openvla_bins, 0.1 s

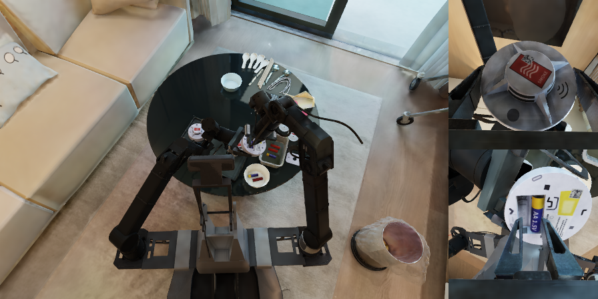R 105 -28 947, -31 39 87, 95 17 26, 21. L 112 -16 981, 88 33 -36, 47 -73 50, 96. Camera 1129, 0 -47 -88

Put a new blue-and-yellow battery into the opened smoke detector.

129 127 124 128 128 128 51 128 128 128 128 128 128 139
